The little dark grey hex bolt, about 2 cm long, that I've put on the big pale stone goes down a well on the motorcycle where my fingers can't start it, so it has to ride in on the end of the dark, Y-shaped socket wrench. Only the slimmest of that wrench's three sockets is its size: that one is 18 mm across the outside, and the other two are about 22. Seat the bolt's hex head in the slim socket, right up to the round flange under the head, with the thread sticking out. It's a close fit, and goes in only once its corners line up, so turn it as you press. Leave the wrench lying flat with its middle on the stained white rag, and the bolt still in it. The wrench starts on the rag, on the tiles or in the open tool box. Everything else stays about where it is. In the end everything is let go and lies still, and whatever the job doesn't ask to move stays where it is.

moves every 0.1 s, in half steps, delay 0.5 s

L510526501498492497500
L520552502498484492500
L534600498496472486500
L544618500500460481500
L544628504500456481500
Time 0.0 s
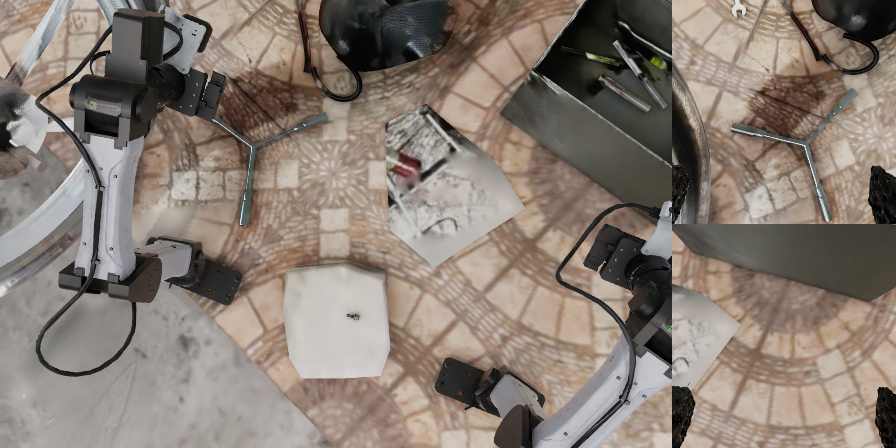C583 R611741267518587546592501462094 L448740332521586547592500460094

L542626517501456483500
L535612528498464489500
L530602531492474495500
L524576532493482500500
L518570526489488502500
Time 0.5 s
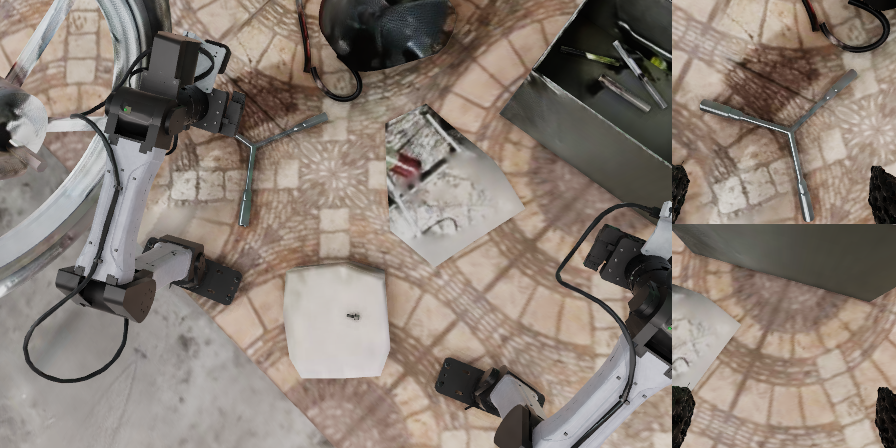C583 R611741267518587546592501462094 L455767327518591537596492474094

L511552514492492502500
L508536509497494502500
L506520506
L502510503
L499506503
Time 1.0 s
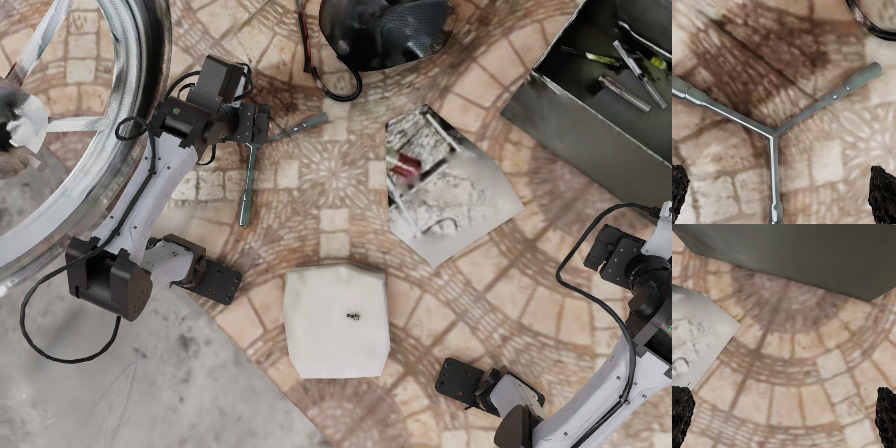C583 R611741267518587546592501462094 L460786329514594531598490486094

L498506501
L498506501
L499506498
L499506498
L499506498
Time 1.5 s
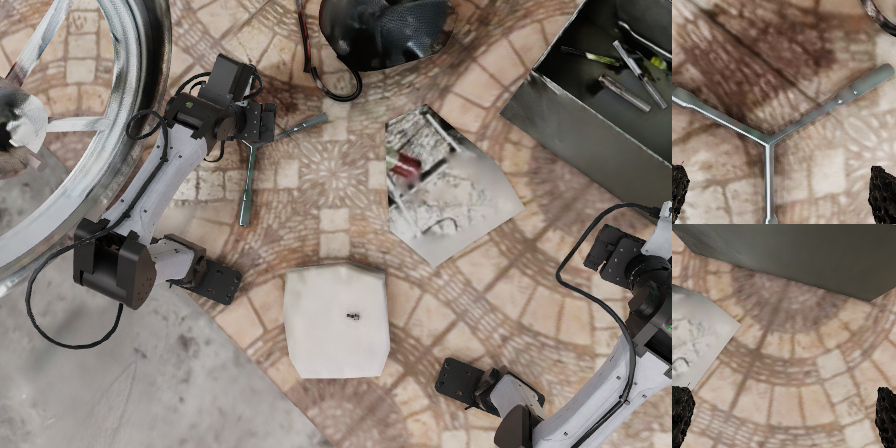C583 R611741267518587546592501462094 L461790330513595530599490487094

L499506498
L499506498
L499506498
L499506498
L500506500
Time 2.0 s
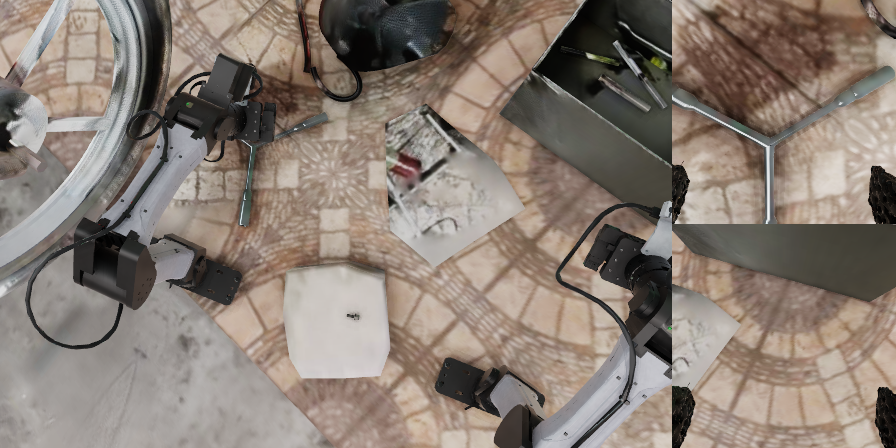C583 R611741267518587546592501462094 L460790330513595530599490488094

hold
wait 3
L502522496492500502460
L505542492487500505460
L504574484479500508460
L505590476476500510480
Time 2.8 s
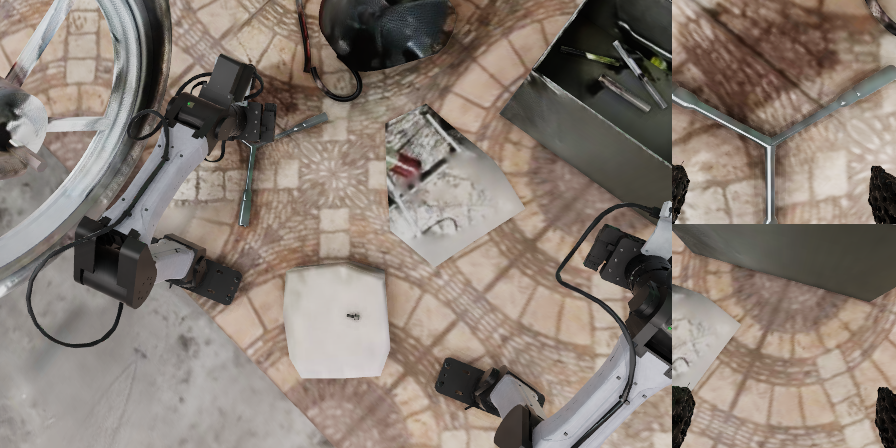C583 R611741267518587546592501462094 L460791330512595530599491489094

L500596472474500511489
L499596470474500511500
L495580473477500509500
L493566476482498508500
L493544481487498505500
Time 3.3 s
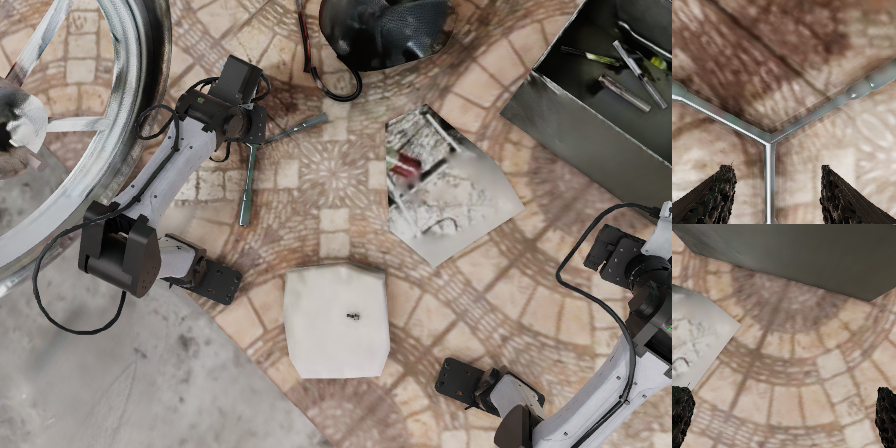C583 R611741267518587546592501462094 L461803327507598517599495489036

L494534485489500504500
L495522487490500503500
L494518485490500503500
L495510487492500502500
L495506487494500501500
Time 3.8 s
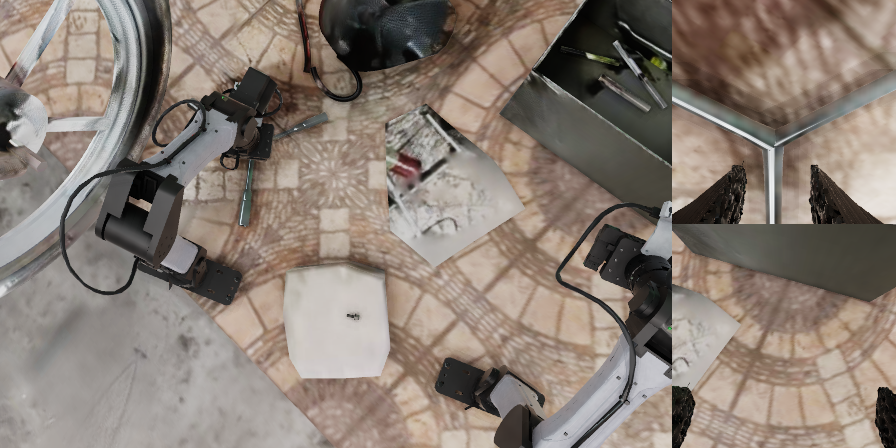C583 R611741267518587546592501462094 L460818323501600504599499490036

L496502489
L496502489
L496500489
L496500489
L496500489
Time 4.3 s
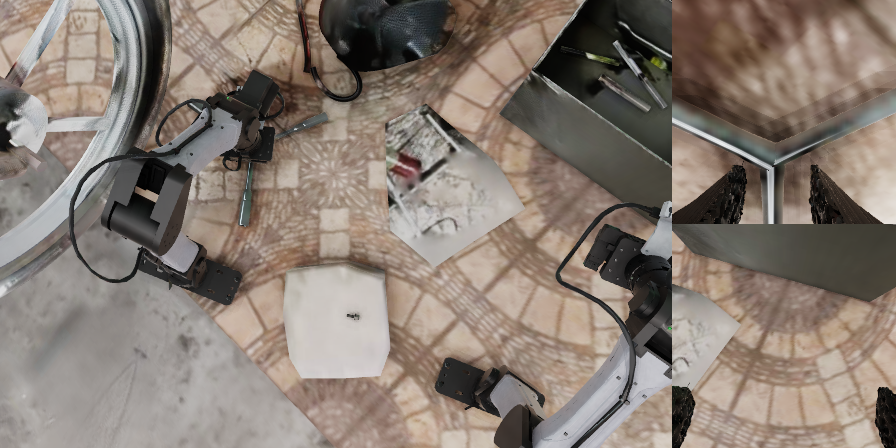C583 R611741267518587546592501462094 L460821322500600502599500490036

L496500489
L496500489
L496500489
L496500489
L496500489
L496500489
L495500491
L497500495
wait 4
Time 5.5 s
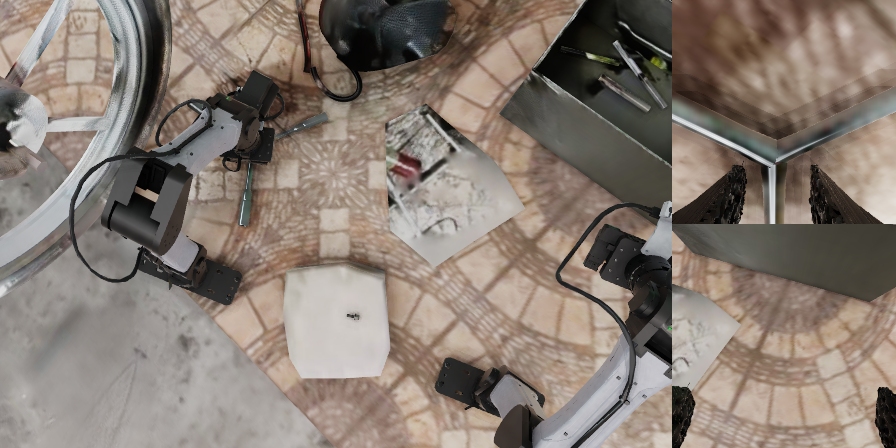C583 R611741267518587546592501462094 L459821321500600501599500490036

L500500500500500500465
L500500500500500500465
L500500500500500500486
L502500499500500500490
L502500499500500500490
L500500500500500500490
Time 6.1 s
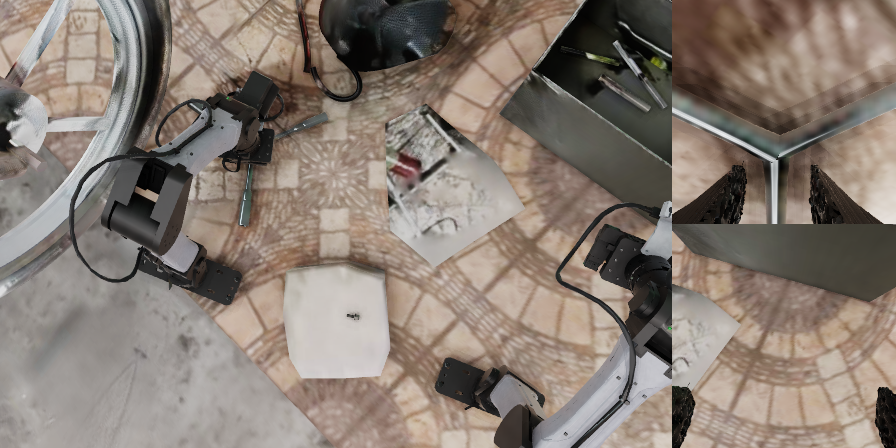C583 R611741267518587546592501462094 L459821321499600500599501490015

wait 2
L509484507500504500490
L517466513500510500490
L531438521500518500490
L546412531502526499490
L582396524505554497490
L606394507505580497490
L620414471502602499490
L618430448498612501490
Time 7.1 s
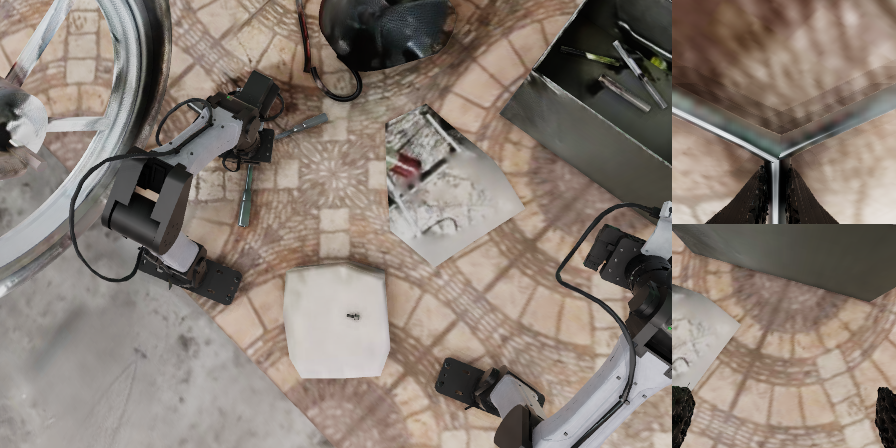C583 R611741267518587546592501462094 L461817321498600498599502486011

L611446436498614501490
L611452436498616501490
L614456446501618497490
L621458456501618495490
L626468474500618493490
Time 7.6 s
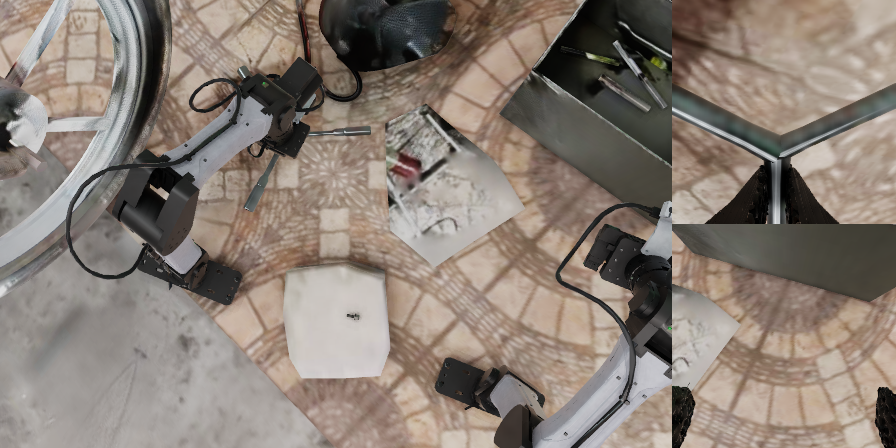C583 R611741267518587546592501462094 L481803320499600501582501443011

L629476486500620493490
L632496510500620493490
L634510525500622493490
L629532537500622493490
L622550541500620493490
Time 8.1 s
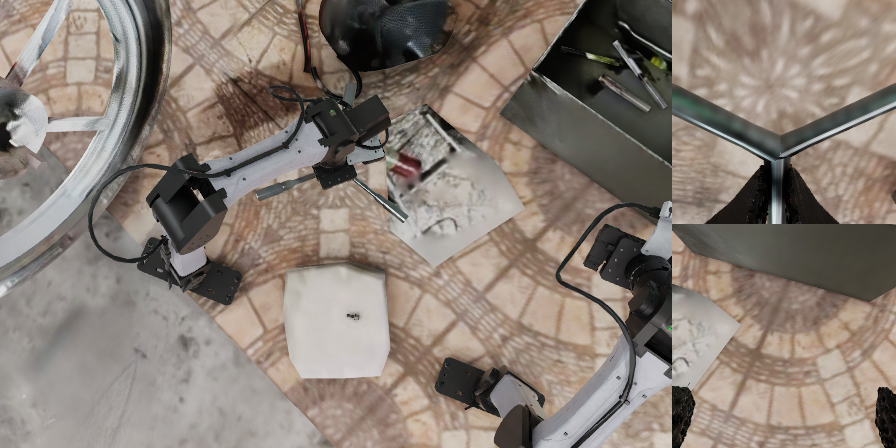C583 R611741267518587546592501462094 L506799307496600499516500401011

L599560530500604493490
L579560520500588496490
L556548508500562493490
L550536505503542489490
L538524501503528489490
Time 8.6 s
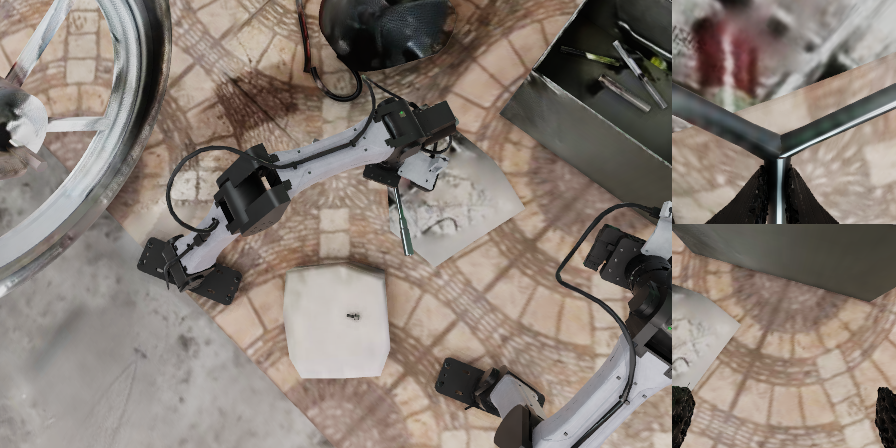C583 R611741267518587546592501462094 L528808312497600500454498411011

L533532497502522492490
L527528495501518495490
L521522492500514496490
L518520492500512496490
L518518492501512497490
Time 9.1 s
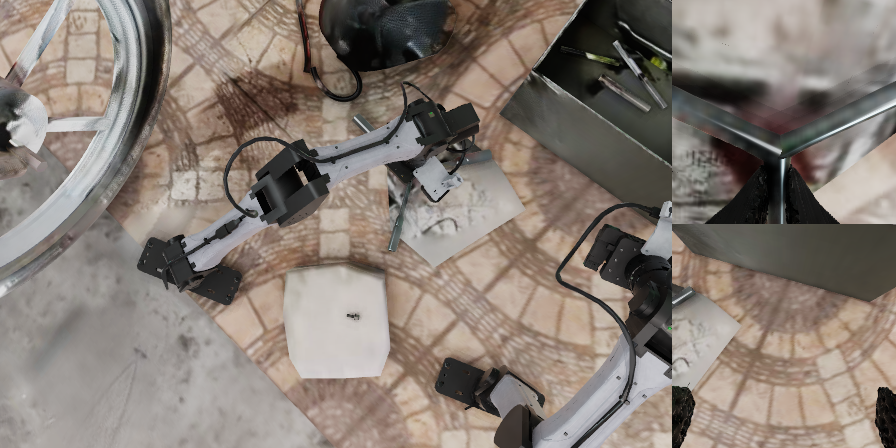C583 R611741267518587546592501462094 L537820316497600500426497432012

L517518490499510498490
L517518490499510498490
L517518490499510498490
L517518490499510498490
L517518490499510498490
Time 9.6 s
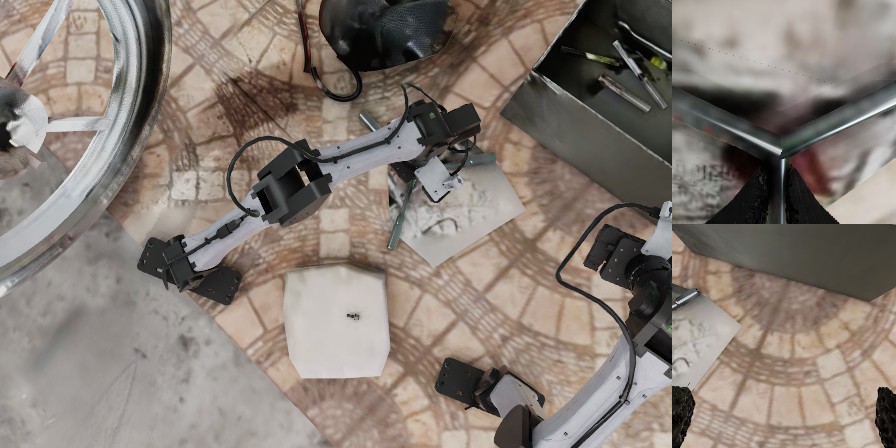C583 R611741267518587546592501462094 L538821316498600500425498434012

L517518490499510498490
L515516491499510498490
L514516492500508496490
L512516493498508497490
L512516493499506498490
L509516492499506498490
L512516493499506498490
L512516493498506497490
L512516493498506497490
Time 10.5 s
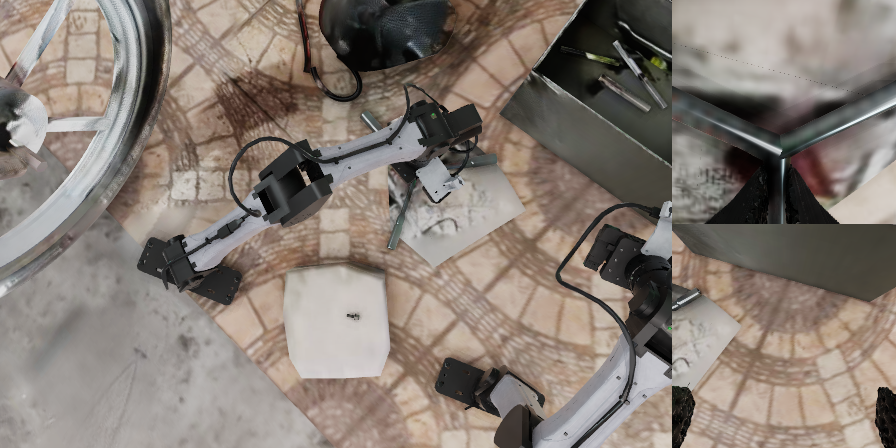C583 R611741267518587546592501462094 L538821316498600500424498435012

L512516493498506497490
L512516493498506497490
L512516493498506497490
L509516492499506498490
R496500509498490497500 L509516492499506498540
R491500520498482492500 L509516492499506498540
R481500539496464486500 L498484489499504498540
R474500555495450480500 L494452494499500494540
R463500578493428469500 L491404468502494487539
R452494596495412461500 L476358435501484486521
R437490605498400454500 L464326389499472479500
R431490606501398451500 L475306368503460466500
R420492601503396450500 L472322354501450458500
R414494598505396450500 L472350354495444452500
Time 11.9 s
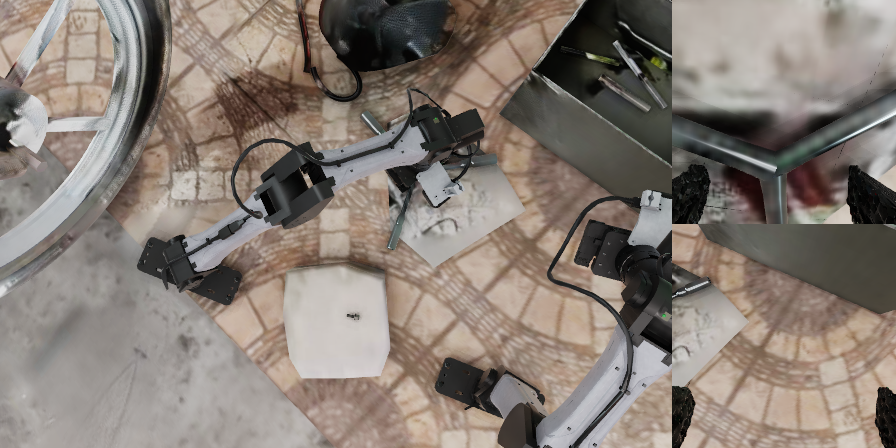C583 R606743273513588545598495483094 L540821314499600501420500440090

R405500594507394449500 L459384357487438450500
R396506592508394451500 L452400361478434448500
R384516590508394451500 L440412364470430446500
R376526590509394453500 L434418365462430444500
R373554584504400456500 L436440384458432448500
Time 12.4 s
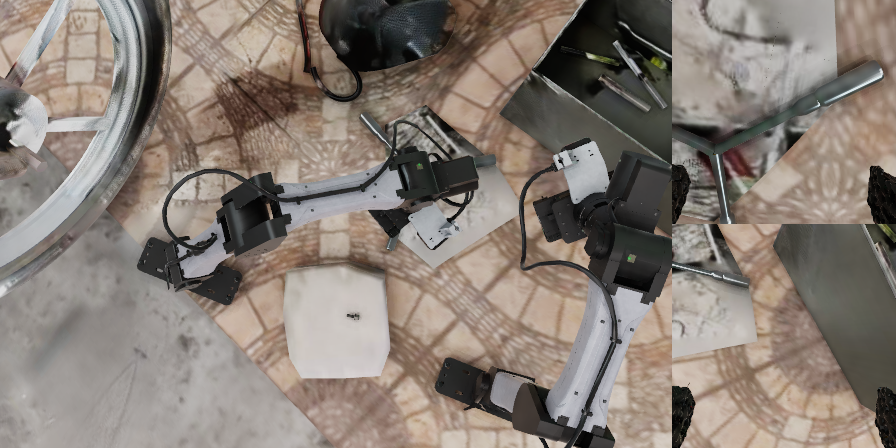C583 R589745292503588547584472546094 L533796285510599503426509433093

R376576581499406459500 L442460402453434456500
R411596569492432470500 L468486438460442468500
R444606559488454479500 L487506463467448480500
R475592545487474487500 L509502483476458484500
R488582530489484490500 L515496494482466485500
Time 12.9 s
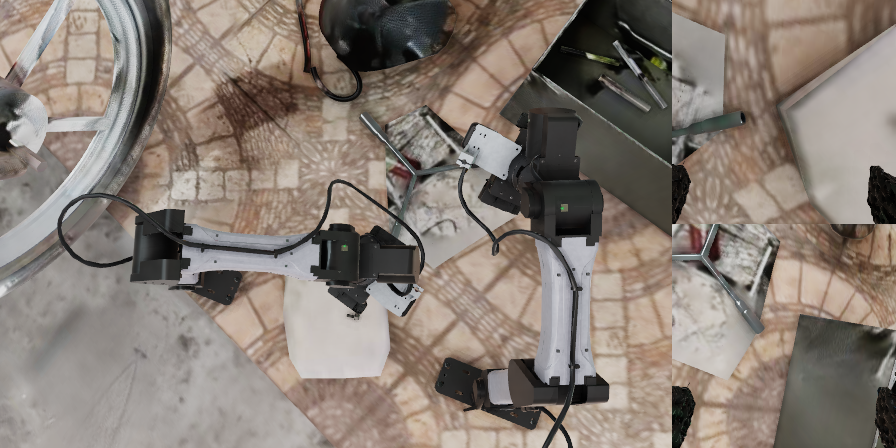C583 R561754308493589544521458588094 L514788252532595496450513414093

R492566518489490493500 L519482500486474485500
R494554510490492494500 L519478505491478485500
R493536509493494497500 L516476507492482486500
R493524504495494496500 L514478508493482488500
R494520501496496498500 L513478511495484487500
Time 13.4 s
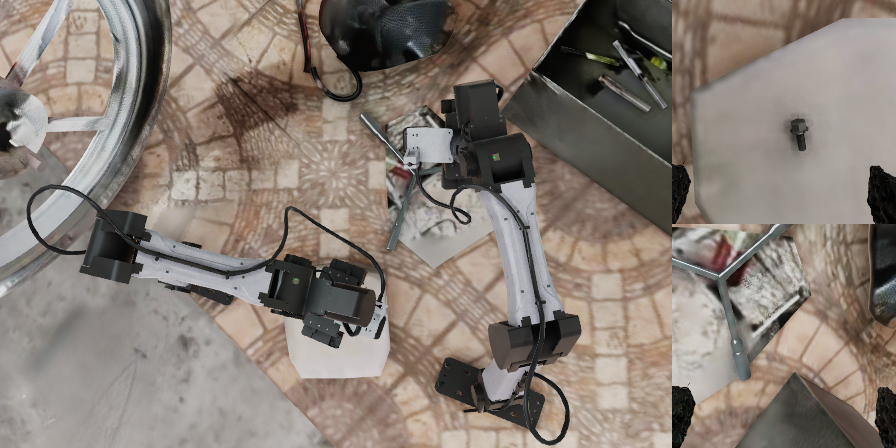C583 R551771316493593535495464593094 L508794244535593491466504406093

R496520500496496498500 L513478511495484487500
R496520500496496498500 L513478511495484487500
R495520499495496499500 L512478512495484487500
R495516499495496499500 L511478510495486487500
R495516499495496499500 L511478510495486487500
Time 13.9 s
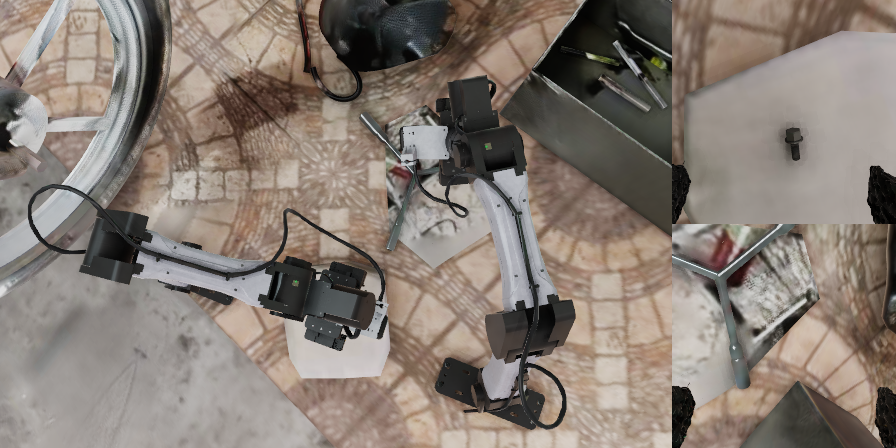C583 R551775317494594533493466594094 L509794244537593491469503405093

R495516499495496499500 L511478510495486487500
R495516499495496499500 L511478510495486487500
R495516499496496498500 L511478510495486487500
R495514499496496498500 L511478510495486487500
R496510498 L511476510496488489500
R498510497 L511476510497490490500
R499510498 L507480508498494492500
R499510498 L507486508499494494500
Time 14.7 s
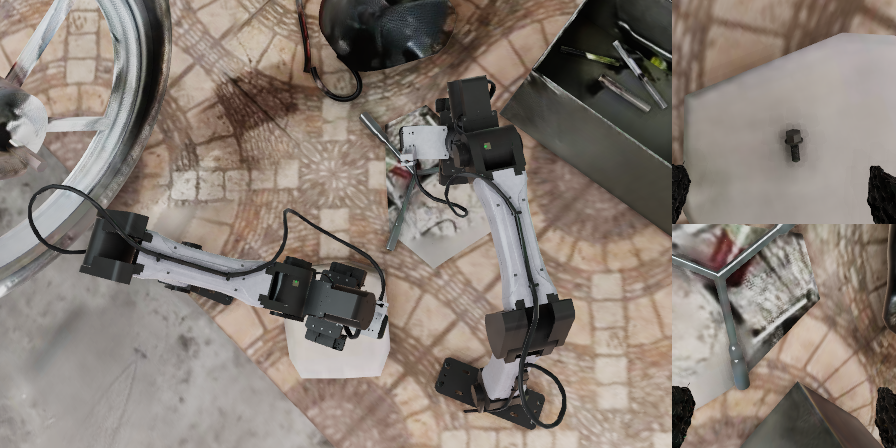C583 R551776317494594533493467594094 L509794243537592491470503405093

R499508498 L507486508499496494500
R499508498 L505486509500496493500
R499508498 L505486509501496495500
R499508498 L503486510501496495500
R499508498 L502488508
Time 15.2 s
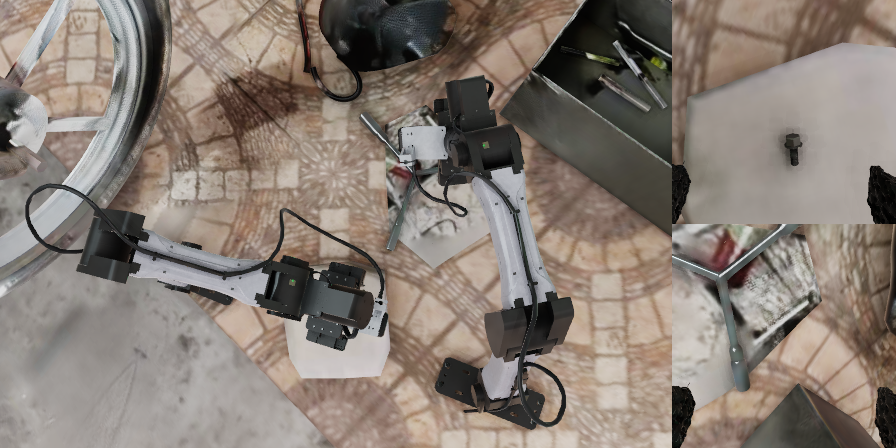C583 R551776317494594532492467594094 L509793243540591490473501404093

R499508498 L502488508
R499508498 L502488508
R499506498 L502488508
R499504498 L502486508
L502488508
L502494508
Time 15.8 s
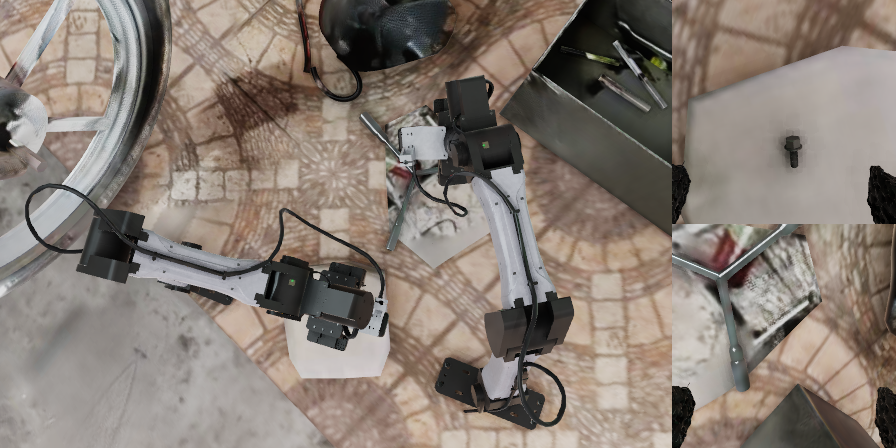C583 R551777317494595532491467594094 L510793243540591490474501404093

L503496505
L503498505
L503496505
L503496505
L503496505
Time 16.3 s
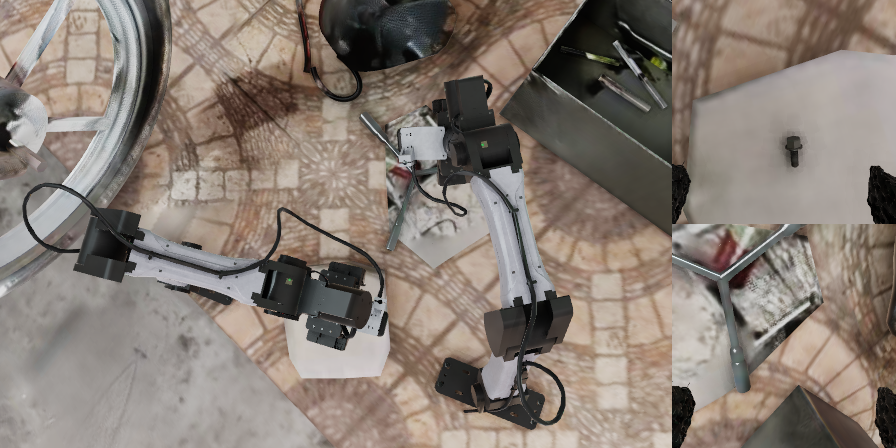C583 R551777317494595532491468594094 L510791243542590490474501403093

L503498505
L503498505
L503498505
L503498505
L503496505
R496522500495498499460 L501504502498496501460
R490546503489496497460 L501512497499496503460
R485580502484494496460 L499522494499494505460
R479604501478492494481 L496534489500492507474
R482612497477490493490 L493544488500490512484
R483610499480490493500 L492552486501492513500
R489608493480492493500 L492554486502492515500
R494606490480494493500 L491554489501494513500
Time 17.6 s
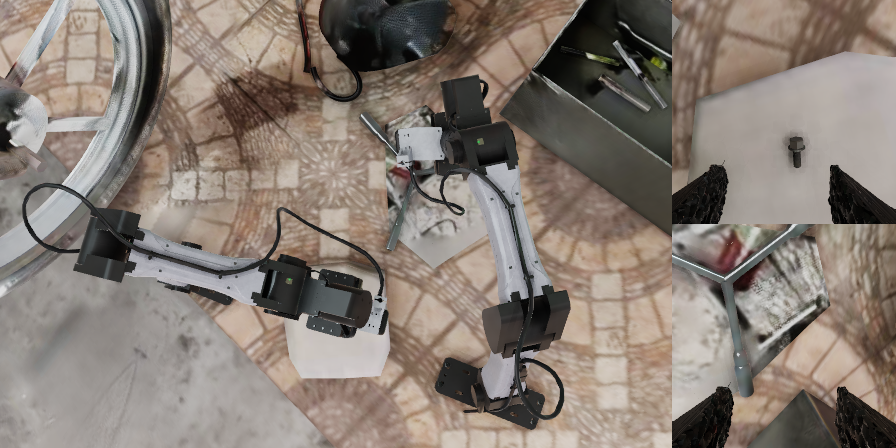C583 R550783317495596527489473596046 L510791244542590491476501403045

R498592489483496494500 L493548492503496512500
R503578489484496496500 L494544494502498511500
R504556491489498497500 L494536494503500510500
R504540491492498498500 L494532494502502508500
R504526491495500499500 L492528495502502508500
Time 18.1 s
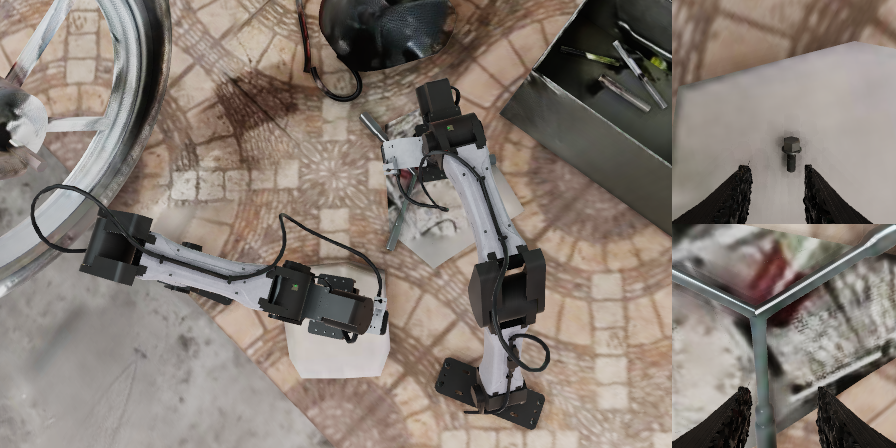C583 R546807315499600509483491598036 L509798243538592493482500402030

R503518493495500499500 L492526495502502508500
R503512493 L492524495502502508500
R503508493 L492524495502502508500
R503504493 L492522495502502508500
R503502493 L492522495502502508500
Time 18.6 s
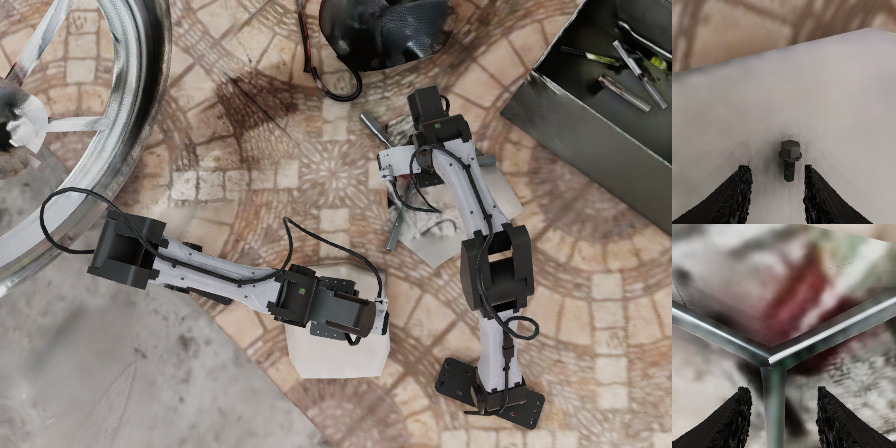C583 R546820314501600502482498598036 L509801242536593494484500401030

R503502493 L492520495502502508500
R503502493 L492520495502502508500
R503502493 L492520495502502508500
R503502493 L492520495504502507500
R503502493 L492520495504502507500
R503502493 L492520495502502508500
R503502493 L492520495502502508500
R503500493 L492520495502502508500
R503498493 L492518495501502506500
R503498493 L492518495501502506500
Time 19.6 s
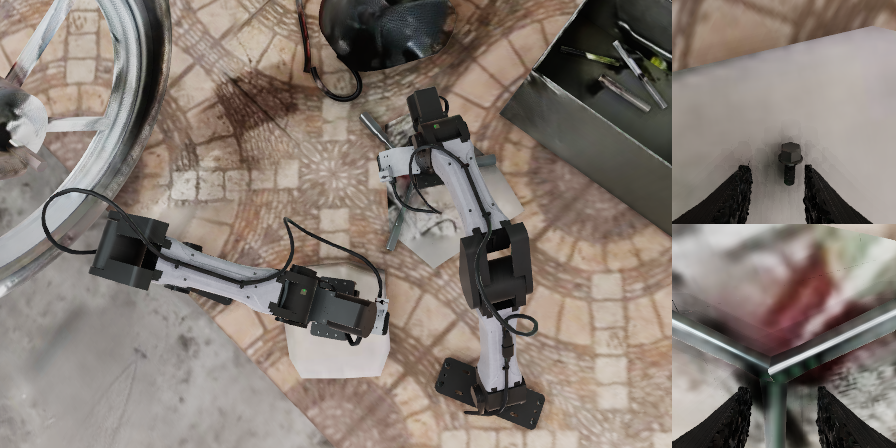C583 R546821314501600502482499598036 L509802242536593494484500401030

R503498493 L492518495501502506500
R503498493 L491518496502502508500
R503498493 L491518496502502508500
R503498493 L491518496501502506500
R501498495 L492516495501502506500
R501498495 L492514495501502506500
R501500495 L493512497501502506500
R502498496 L493512497501502506500
R502498496 L493512497501502506500
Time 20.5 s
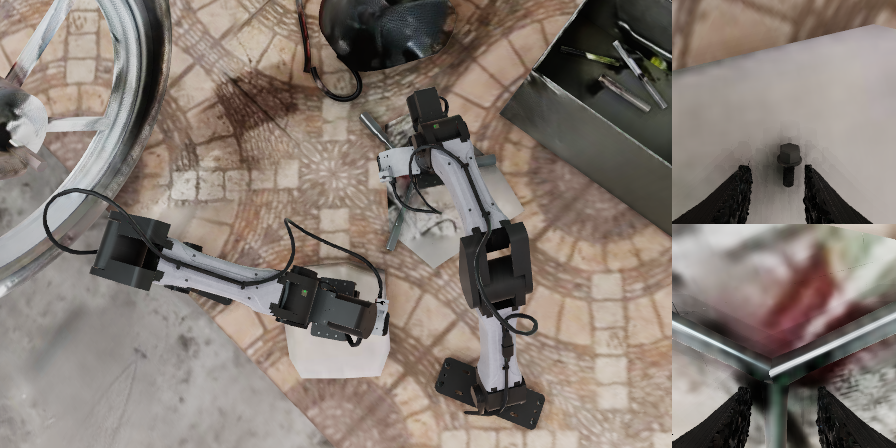C583 R547821314501600501482499598036 L509803242535594494484500401030

R502498496 L493512497501502506500
R502500496 L493512497501502506500
R502500496 L495510496
L495506496
L496502498
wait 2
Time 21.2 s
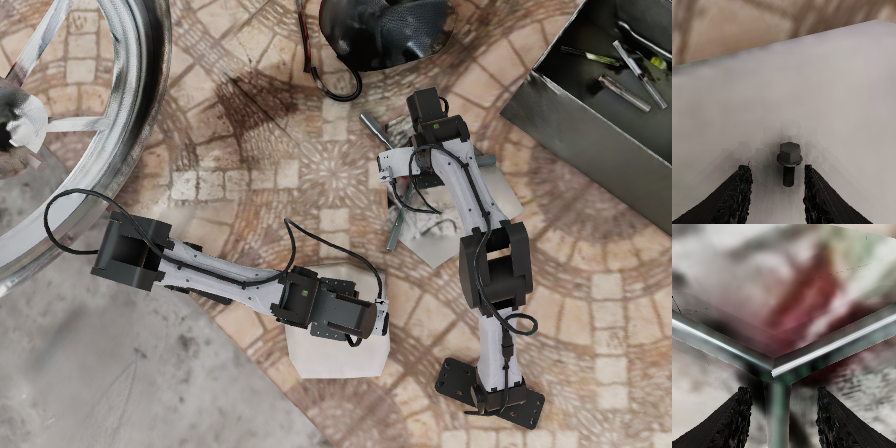C583 R547821313501600501482500598036 L509804242534594495484500401030

hold
hold
hold
hold
R498498501500500500465 L497500499500502500470
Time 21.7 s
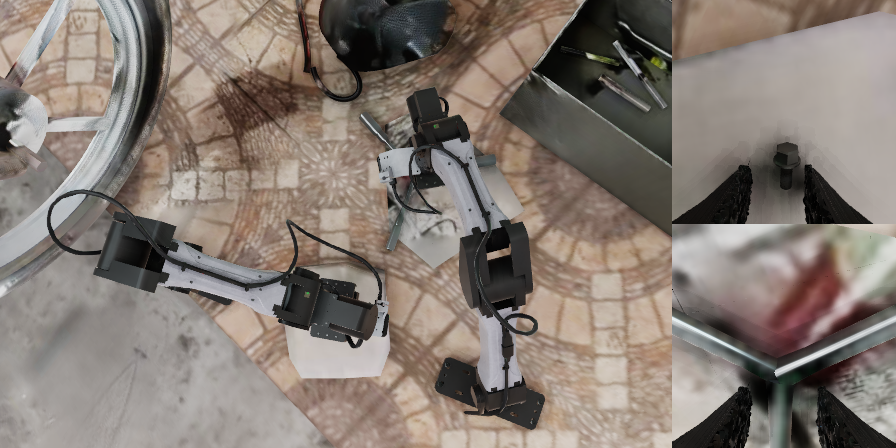C583 R547821313501600500482500598036 L508804242533594495483500401030

R498498501500500500465 L497500499500502500470
R499498503500500500486 L497500499500502500489
R501500502500500500490
R499498503501500502490
R499498503501500502490
hold
